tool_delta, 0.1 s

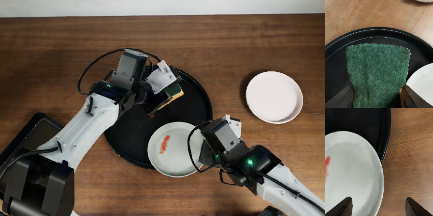R 144 793 193, -10 92 38, 97 18 -17, 53. L 11 754 349, 58 74 34, 53 -2 -85, 44. Camera 901, 1 93 37, 100 -1 0

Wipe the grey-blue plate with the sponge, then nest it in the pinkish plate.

R497502502500500500501 L500500500500500500497
